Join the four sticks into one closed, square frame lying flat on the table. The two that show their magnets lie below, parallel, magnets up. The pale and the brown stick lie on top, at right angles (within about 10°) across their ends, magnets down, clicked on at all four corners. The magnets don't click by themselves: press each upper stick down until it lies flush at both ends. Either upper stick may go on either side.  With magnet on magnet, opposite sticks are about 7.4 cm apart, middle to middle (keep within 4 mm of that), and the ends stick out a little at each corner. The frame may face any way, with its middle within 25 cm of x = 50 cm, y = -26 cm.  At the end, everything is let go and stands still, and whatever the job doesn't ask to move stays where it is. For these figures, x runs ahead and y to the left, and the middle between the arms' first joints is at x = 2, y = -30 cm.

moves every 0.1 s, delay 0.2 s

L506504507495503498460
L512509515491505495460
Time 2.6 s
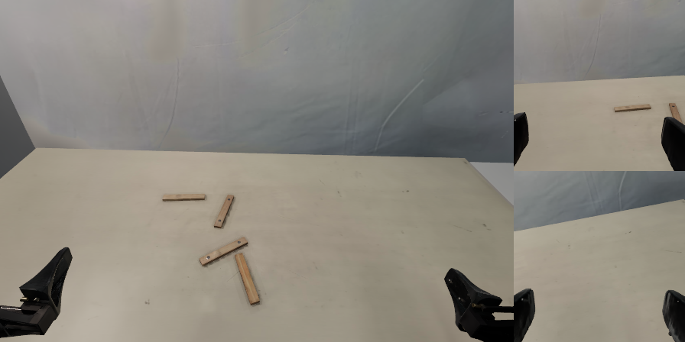C539 R580583298506530595598516488100 L432573300502512599599510497100

L519512524485507493460
L523509529483507493472
L525509532482506494485
L526510534483505494495
L520508528487503495500
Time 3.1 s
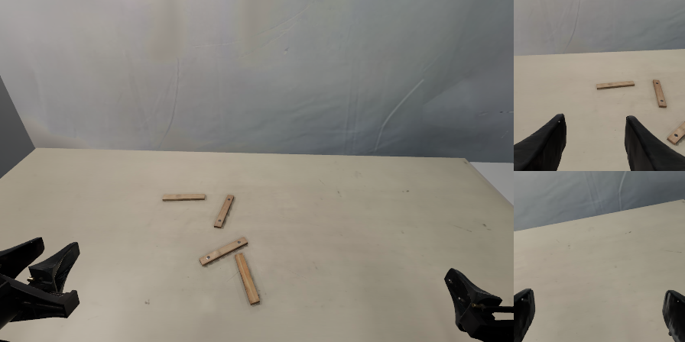C539 R580583298506530595598516488100 L438580307511532594599503487042

L520508528488502496500
L522510530487503497500
L523511530487503497500
L524512532487503498500
L525514532486503499500
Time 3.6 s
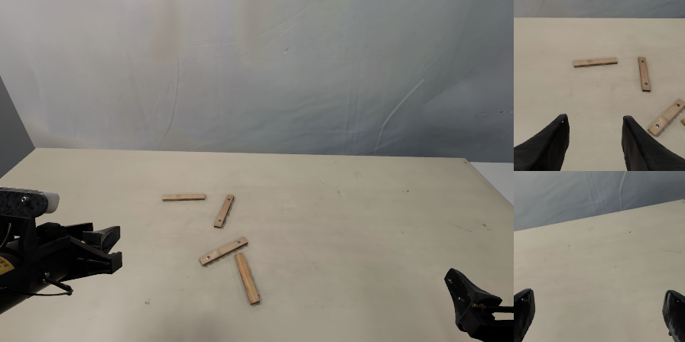C539 R580583298506530595598516488100 L446585318518552584598495482040

L526516531485503500500
L526518530484503501500
L527518530484503502500
L527519530484503503500
L527519530484502504500
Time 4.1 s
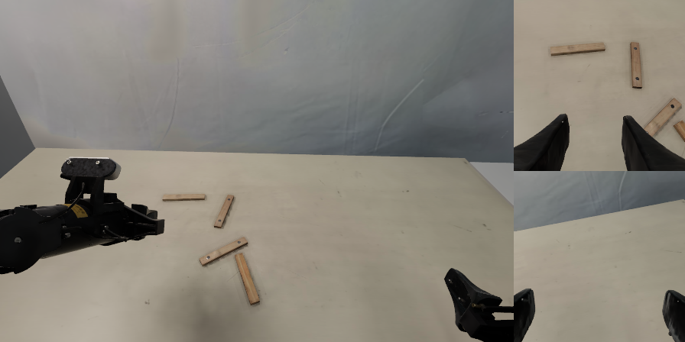C539 R580583298506530595598516488100 L455592331521567571598491481040

L526520530484502505500
L524519528485501504500
L524519528485501505500
L525519528484501505500
L523518525485501505500
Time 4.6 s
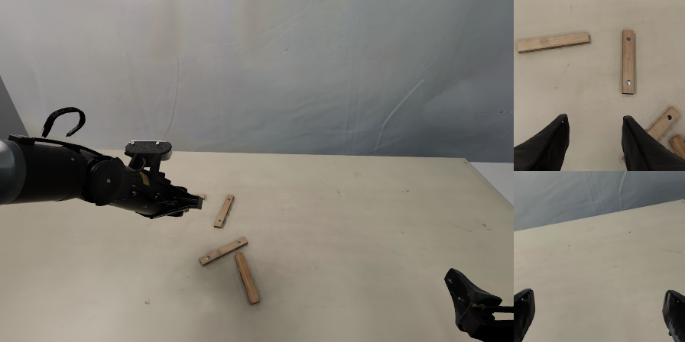C539 R580583298506530595598516488100 L466599345519582555598491480040

L523518525484502506500
L523518525483502507500
L520515520485501506500
L517514516485501506500
L514512513486501506500
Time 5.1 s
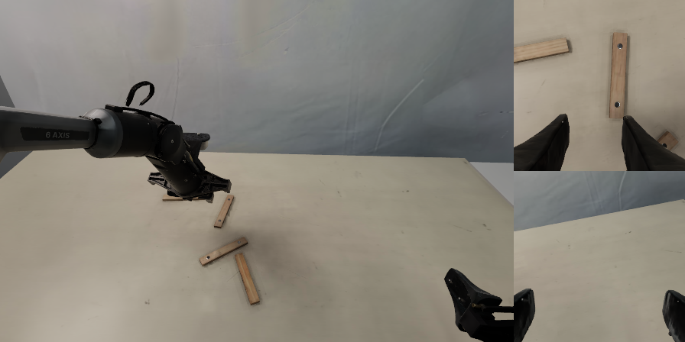C539 R580583298506530595598516488100 L475606357513592536598494479040

L513511512487501506500
L511509508489501505500
L509507505492501504500
L507505504494501503500
L506504504495501502500
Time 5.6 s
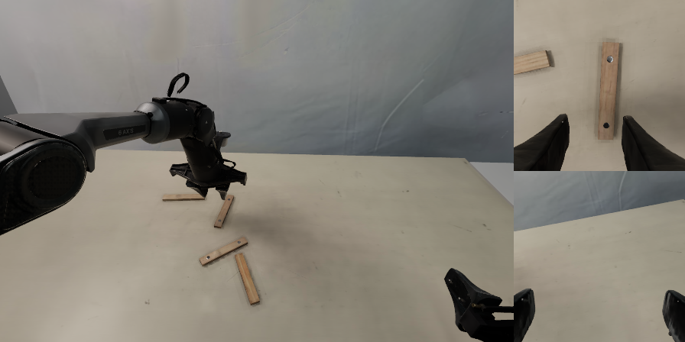C539 R580583298506530595598516488100 L480611364508598521598497479040

L506504503495501502500
L506504503496501502500
L506504503496501502500
L506503501497501502500
L504501499497501502500
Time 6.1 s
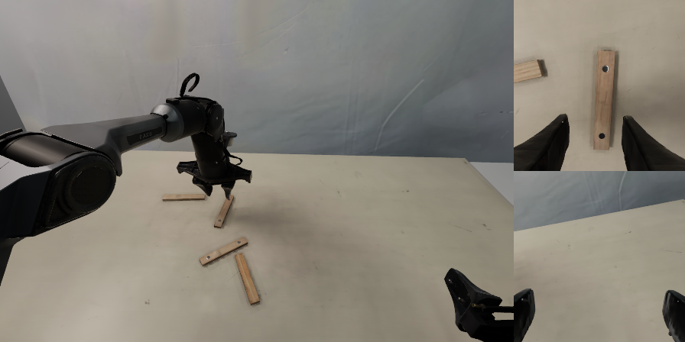C539 R580583298506530595598516488100 L482613367506599516598498479040

L503500497
L501500497
L501500498
L501500498
L501500498
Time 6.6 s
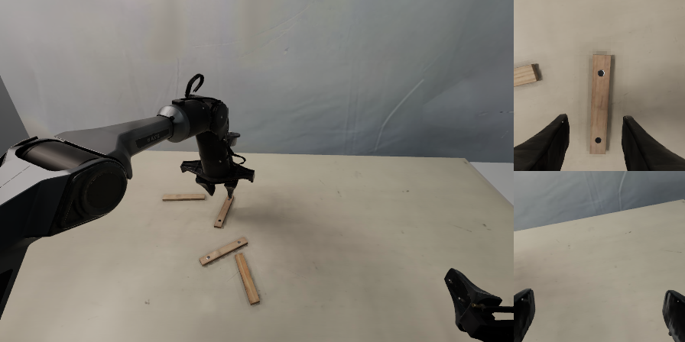C539 R580583298506530595598516488100 L484613367505599514598498478040

L501499498
L501499498
L501499498
L501499498
L501499498
L501500498
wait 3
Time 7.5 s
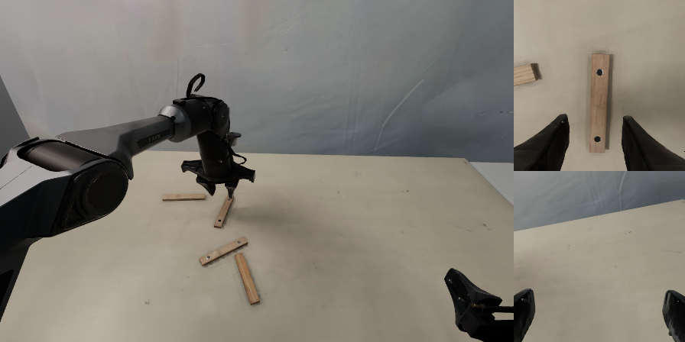C539 R580583298506530595598516488100 L484613367505599514597499477040

hold
L500503500
L500506500498500500500
L500508500
L499509500497500500500
L499509500497500500500
L499508500
L500508500497500500500
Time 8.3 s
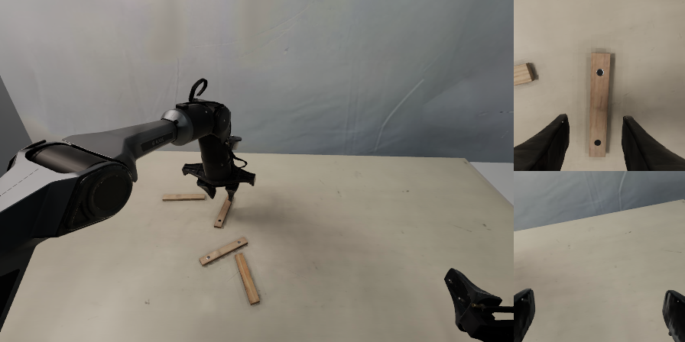C539 R580583298506530595598516488100 L484616367504599512597499477040

L500508500
L500507501
L500508500497500499500
L500508500497500499500
L500508500497500499500
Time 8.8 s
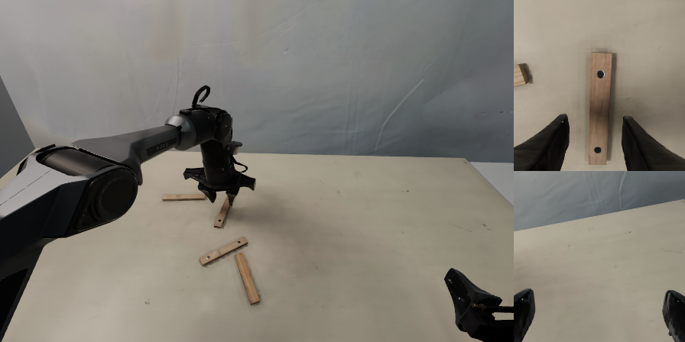C539 R580583298506530595598516488100 L484620367503599510597500477040

L499508500497499500500
L499509500
L499506500
L499506501
L499507501
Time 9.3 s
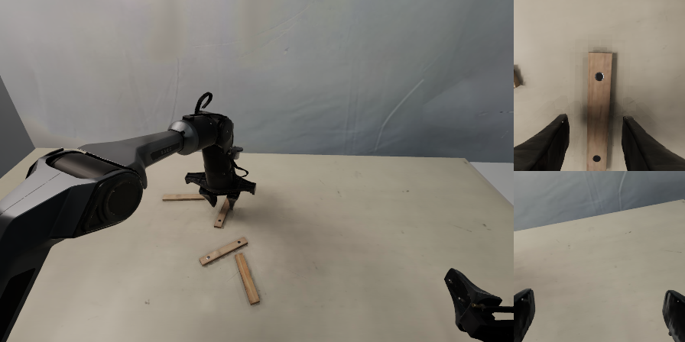C539 R580583298506530595598516488100 L484623367503600508597499477040

L499507501498500499500
L499508501
L499508501
L499506501498499499500
L499506499498499500500
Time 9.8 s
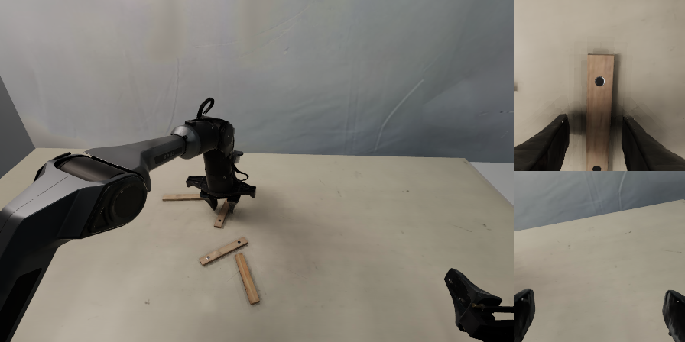C539 R580583298506530595598516488100 L484626367502600507597500477040

L499507498497500500500
L499506498
L498508497497500500500
L497511496496499500500
L497511495496499501500
L500500500500500500500
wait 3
L499501500500500500460
L499501500500500500460
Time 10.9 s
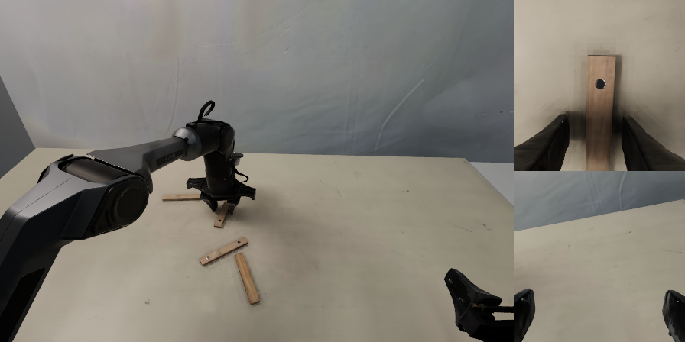C539 R580583298506530595598516488100 L484627367502600506597500477040

L499501500500500500474
L499501500500500500484
L499501500499500500484
L499501499499500500484
L499491500501500499490
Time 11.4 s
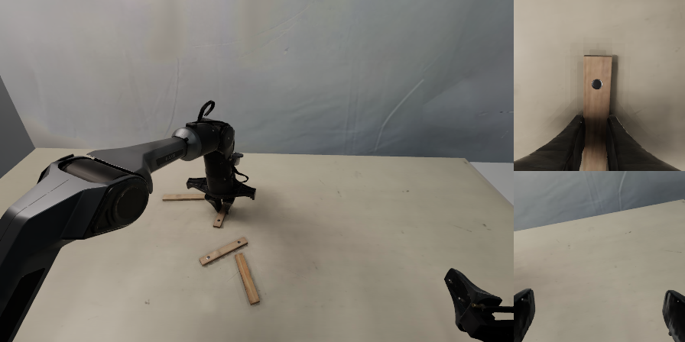C539 R580583298506530595598516488100 L484627367502600506597500477017

L500481500502500499490
L498475497503504499490
L497471494503509499490
L495479490501517500490
L494488486499522501490
L493495483498524501490
L493497482498524500490
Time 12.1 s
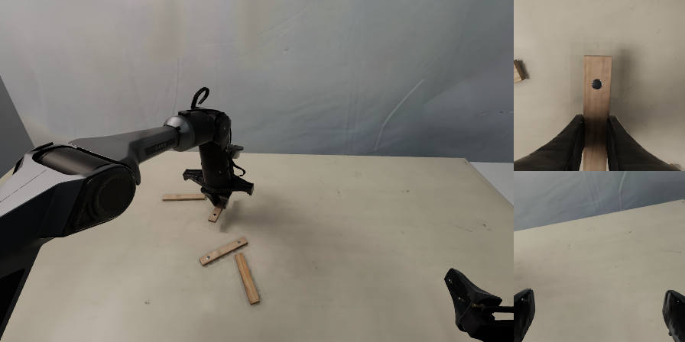C539 R580583298506530595598516488100 L483620364502600507594500466017

L493497484500525499490
L494496486502524498490
L497495492502517498490
L498498494502515498490
L498500494502513498490
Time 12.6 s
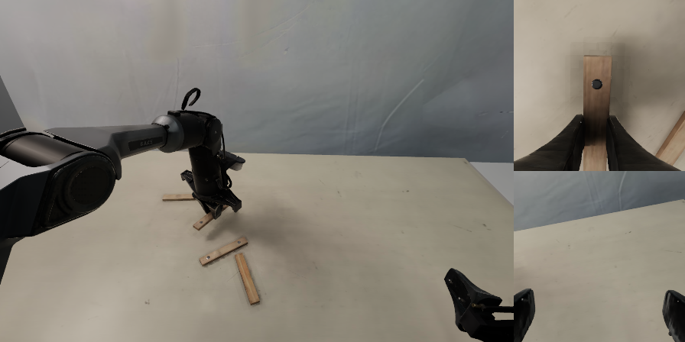C539 R580583298506530595598516488100 L479620356502600502577500437017

L497501493502514498490
L498500496502510498490
L499500498502510497490
L500502498502511497490
L499503497503513498490
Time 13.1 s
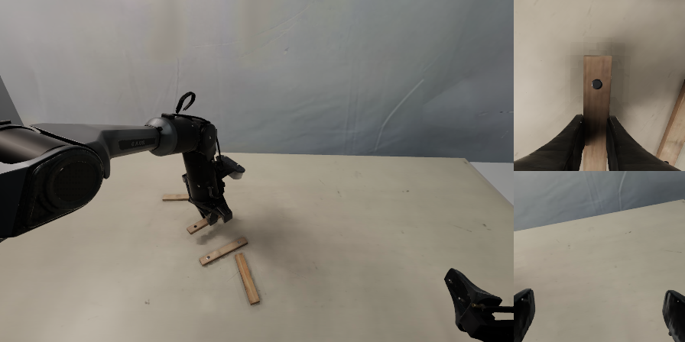C539 R580583298506530595598516488100 L477621353503600502565499424017

L500502497503512498490
L500500499502507498490
L501498501502503498490
L501497502
L501497502
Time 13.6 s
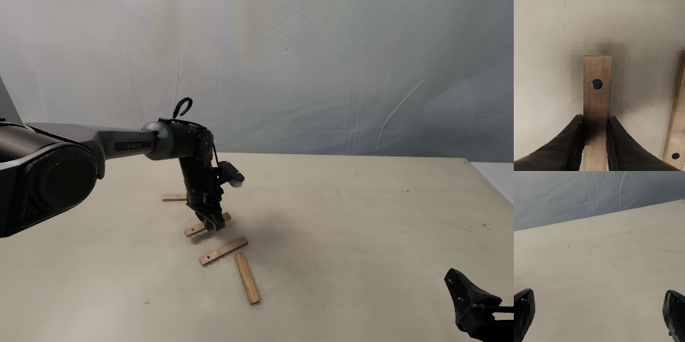C539 R580583298506530595598516488100 L477623351505600502553499415017

L501496502
L501496502
L501496502
L501496502
L501497502
L501497502
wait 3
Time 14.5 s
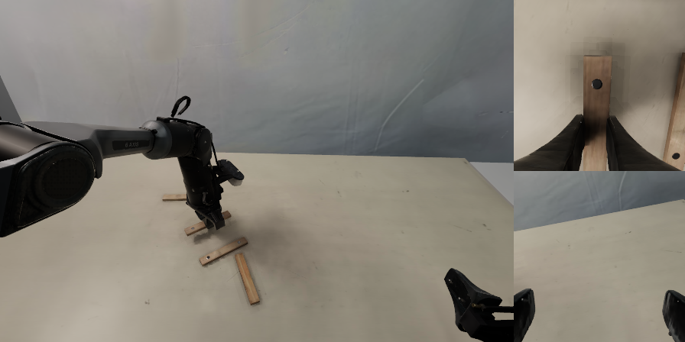C539 R580583298506530595598516488100 L477622352506600503553500415017

L502503501500500499506
L504508502500501499500
L503512502
L503515502
L501518499499501501500
L500518497
L500515496498501501500
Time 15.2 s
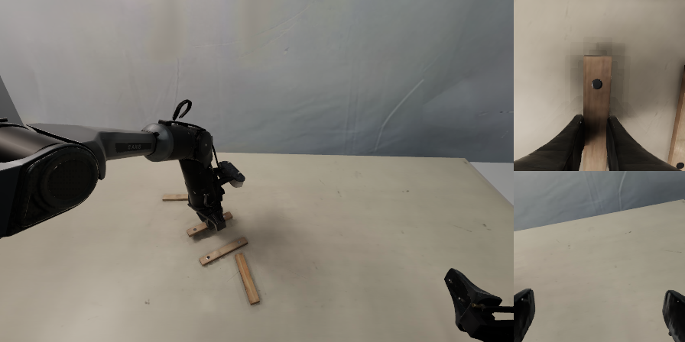C539 R580583298506530595598516488100 L477624353507600504552500415017

L499513496497500501500
L499513495497500502500
L499513495497500502500
L498515493496500502500
L497518493495500502500
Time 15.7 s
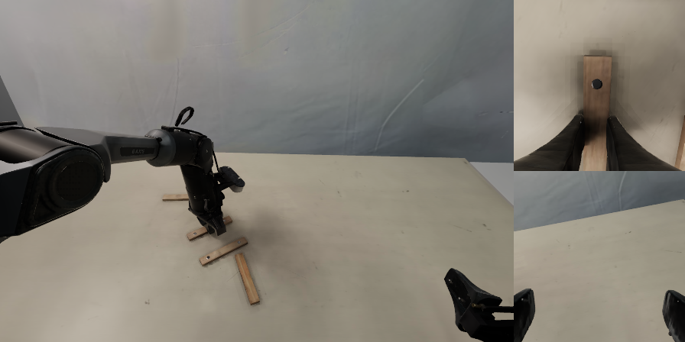C539 R580583298506530595598516488100 L477627352506600503552499415017

L497518492495500502500
L497517492495500502500
L498517492495500502500
L498517492495500502500
L498517492495500502500
L498517492496500502500
L498517492496500502500
L498517492496500502500
L498517492496500502500
L500508497498500501490
L502498501501500500490
L501499501500500500523
L501500500500500500523
L501500500500500500517
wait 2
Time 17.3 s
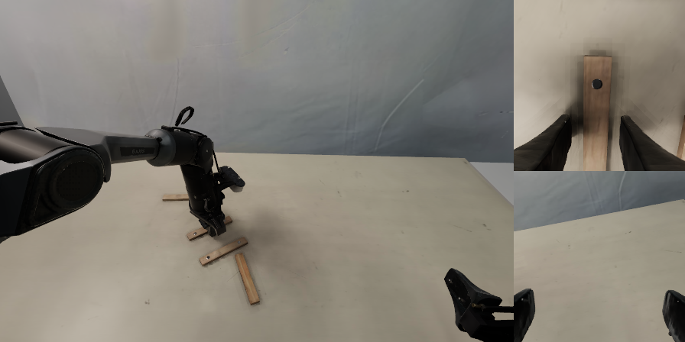C539 R580583298506530595598516488100 L477627352506600503552499415038

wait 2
L501488501
L501475501
L503468497500496500500
L505466492499491500500
L508476487498483500500
L510485484497479501500
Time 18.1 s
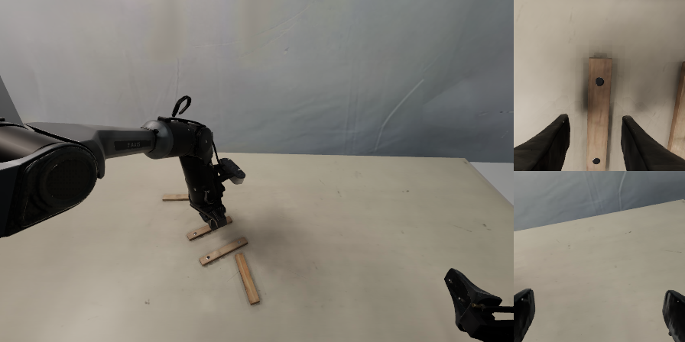C539 R580583298506530595598516488100 L478621353507600504554500416039

L511493481496476501500
L510498477495475502500
L510500474495475502500
L511501473495475502500
L512500473496475502500
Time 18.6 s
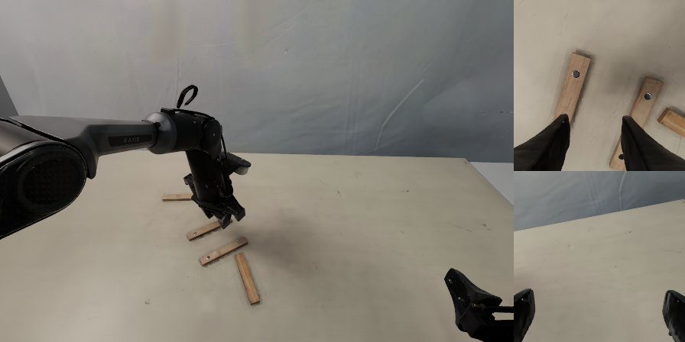C539 R580583298506530595598516488100 L484615347507600503577496436039

L513500474496475502500
L513500474497475502500
L513500474497475502500
L513500475498475503500
L513500477498475502500
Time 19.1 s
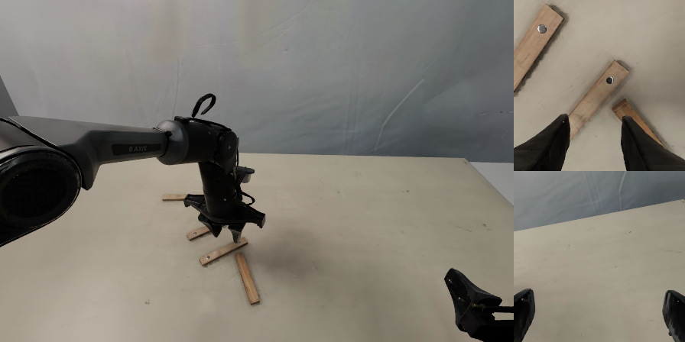C539 R580583298506530595598516488100 L490615336505600499594495466039

L512500479499475502500
L511500481499476502500
L507500487499483502500
L506500489500484502500
L504500490500485502500
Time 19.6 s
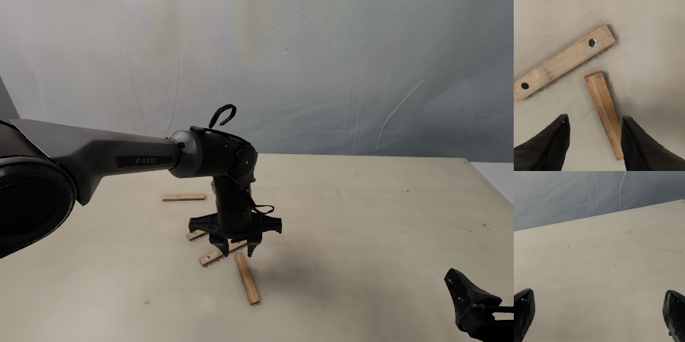C539 R580583298506530595598516488100 L496615327504600497600496500039

L504500490500485502500
L502500493500490502500
L501502494500491502500
L501504494500490502500
L501506493500488502500
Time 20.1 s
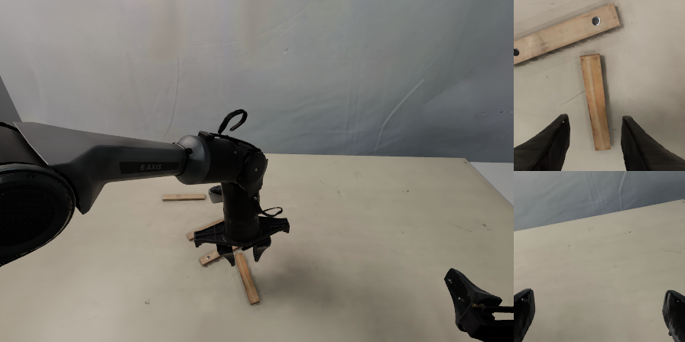C539 R580583298506530595598516488100 L499615324503600497598498519039

L502506494500488502500
L501505496500492502500
L499504498500496502500
L498504499
L498504500
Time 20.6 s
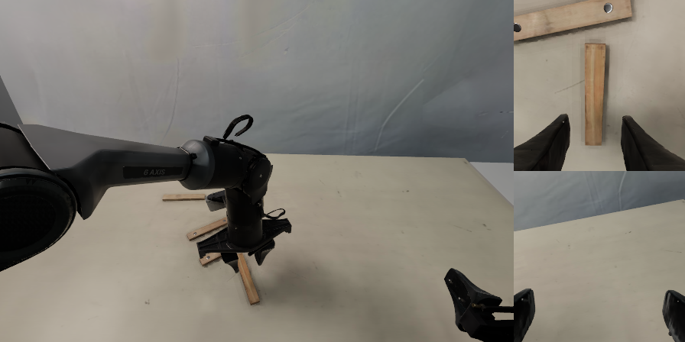C539 R580583298506530595598516488100 L500616322503600496595499533039

L498504500
L498503500
L498503499
L498503499
L498503499
L498503500
L498503499
L499502500
L499502499
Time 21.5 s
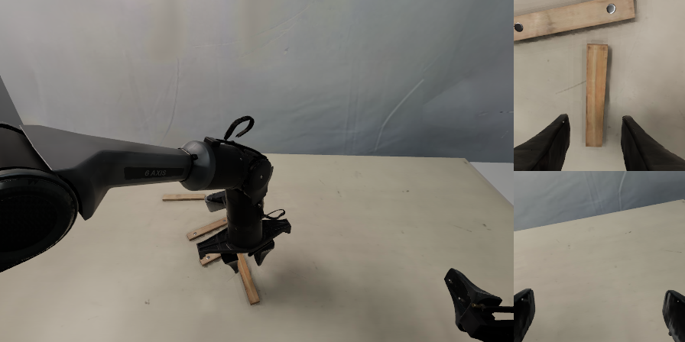C539 R580583298506530595598516488100 L500616322502600497594500533039

L499502500
L499502499
L499502500
L499502500
L499502500
L499502500
L499502500
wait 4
L500503499
L500506499
L500507499501500501500
L501508500
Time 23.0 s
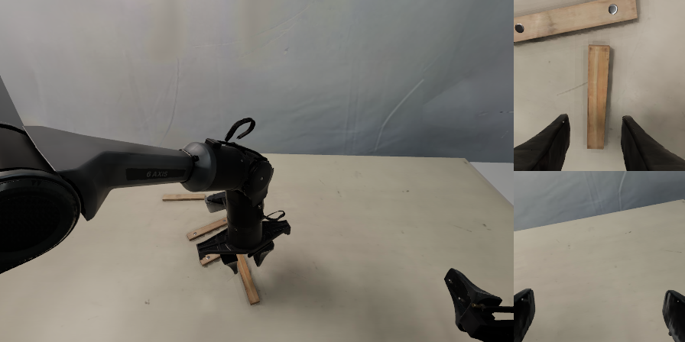C539 R580583298506530595598516488100 L500617322501600497594500533039

L501508500
L500509500
L500509500501501500500
L500510500
L500510500
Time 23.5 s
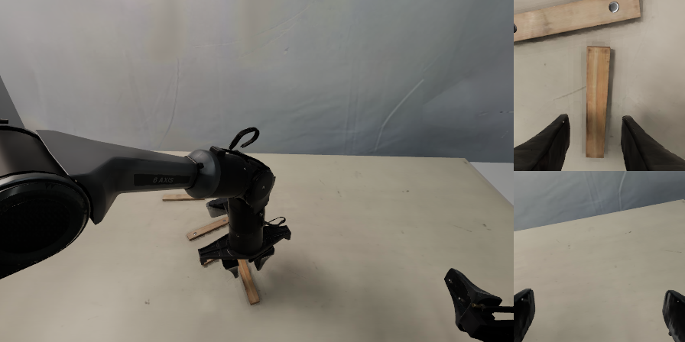C539 R580583298506530595598516488100 L500620322500600497594501533039

L500508500
L500507500
L500507500
L500508500
L500509500
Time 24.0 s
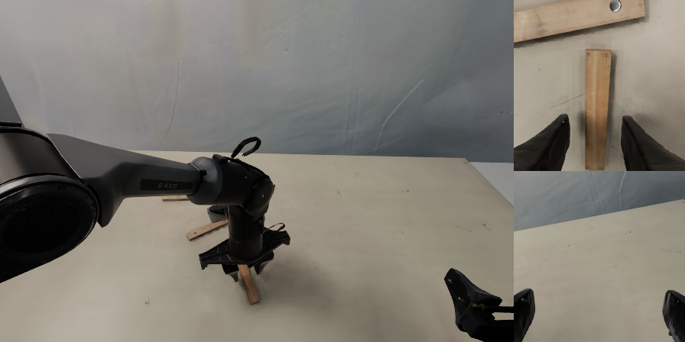C539 R580583298506530595598516488100 L500624322500600498595501532039

L500509500
L500507500
L499507499499501501500
L498507498
L498506499499500501500
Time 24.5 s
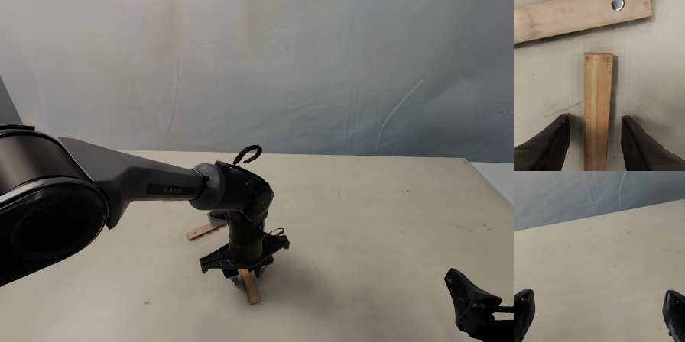C539 R580583298506530595598516488100 L500627322500600498595501533039

L500500500500500500500
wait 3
L500501500500500500460
L500501500500500500460
L499500500500500500474
L499500500500500500483
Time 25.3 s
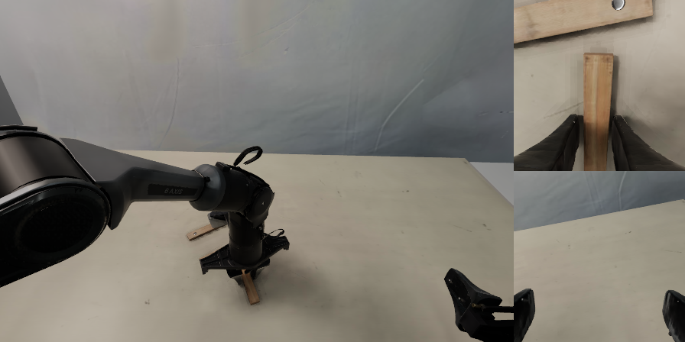C539 R580583298506530595598516488100 L500627322500600498595501532021

L499501500500500500483
L499501500500500500483
L499490500
L499480500
L496475513500498500490
L492471527500495499490
L491474531501494499490
L486482536501493499490
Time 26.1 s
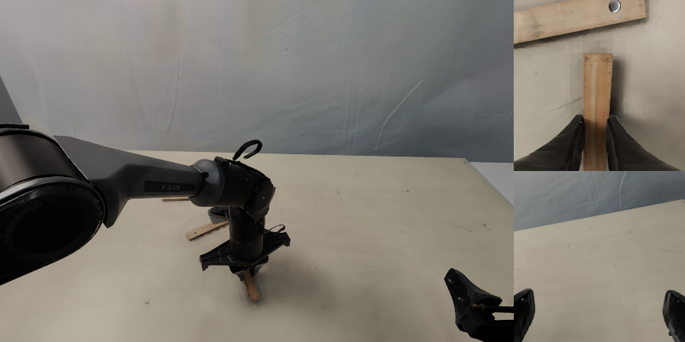C539 R580583298506530595598516488100 L500624323500600498594501533017

L486490536500493499490
L486495536499493499490
L486496532499494499490
L491496519499496499490
L494497515499497499490
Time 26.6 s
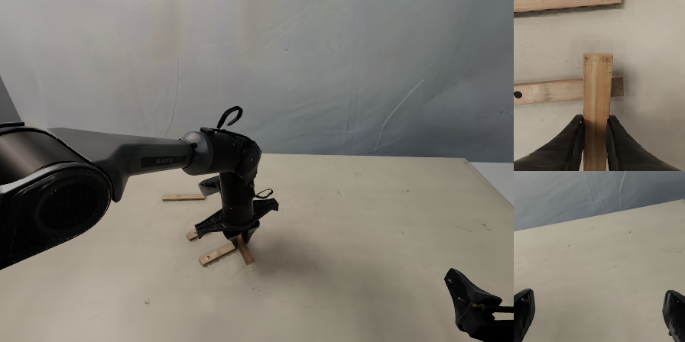C539 R580583298506530595598516488100 L495619340501600500590498544017

L495499514499496499490
L496500514499496499490
L495500513499496499490
L495499511499496498490
L496498509499497498490
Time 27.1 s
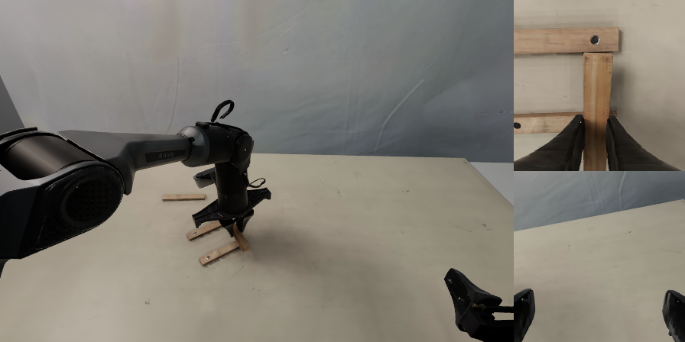C539 R580583298506530595598516488100 L493620345502600501588498547017

L497497509499497498490
L498498509499497499490
L498498508499497499490
L498497505499497499490
L498496502
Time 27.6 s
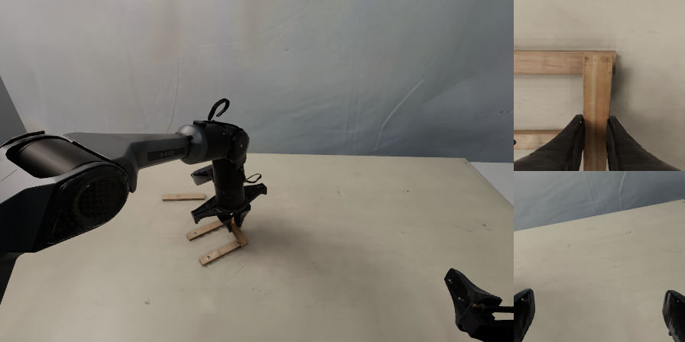C539 R580583298506530595598516488100 L491621349502600501586498550017

L499496501
L499496500
L499496500
L499496501
L499496501
L499496501
L500496500
L500496500
L500496500
L500496501
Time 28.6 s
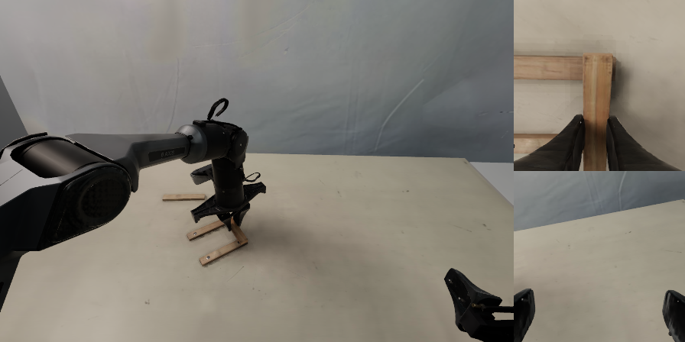C539 R580583298506530595598516488100 L491621350502600501586498551017

L500496501
L500497501
L500498500
hold
hold
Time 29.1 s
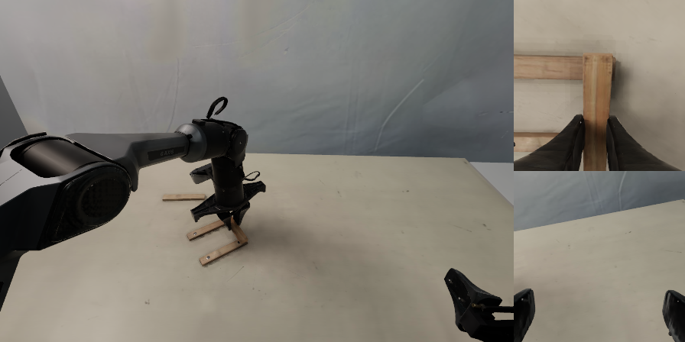C539 R580583298506530595598516488100 L491620350503600500585498552017

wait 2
L499502501501500499506
L499506503502500498500
L499511502
L499513502
L499515500
L499515499500501500500
L499513498
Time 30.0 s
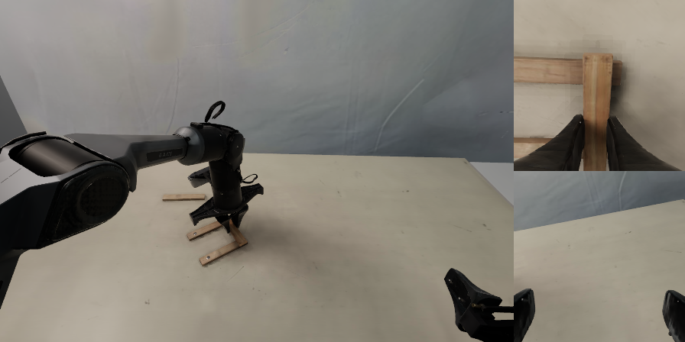C539 R580583298506530595598516488100 L490623350504600500585497553017

L498512498499501501500
L498513497
L498513496498501501500
L497515495498501502500
L496518494497501502500
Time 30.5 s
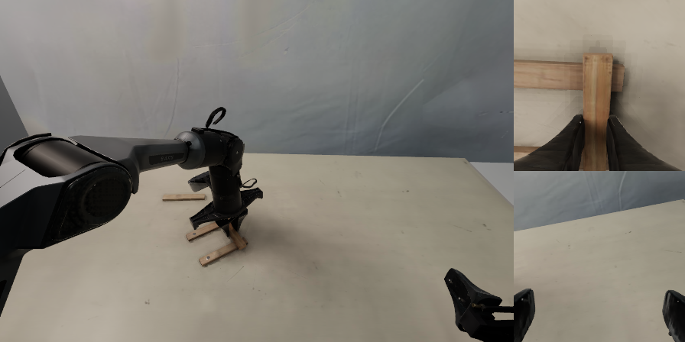C539 R580583298506530595598516488100 L490625349503600500584497553017

L496518494497501502500
L496517494497501502500
L497517494497501502500
L496517495497501502500
L496517494497501502500
L496517494497501502500
L496517494497501502500
L497517495497501502500
L496517495497501502500
L499508498500501500490
L501498503502501499490
L501499502502501499523
L501500502501501499523
L501500502501501499516
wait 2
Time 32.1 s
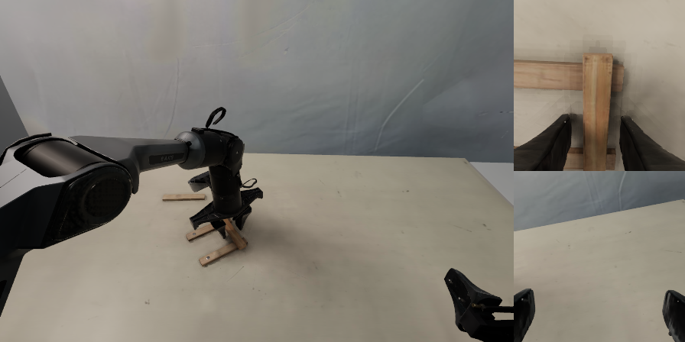C539 R580583298506530595598516488100 L490625349504600500584497554038

hold
hold
L501487502
L501474502
L495467506501496500500
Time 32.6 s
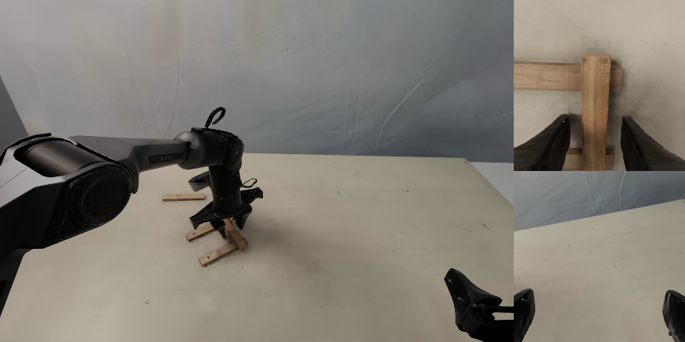C539 R580583298506530595598516488100 L490625350504600500585497553039

L489466509501491500500
L481476513500483500500
L476484516500478500500
L472491519500475500500
L470495521500475500500
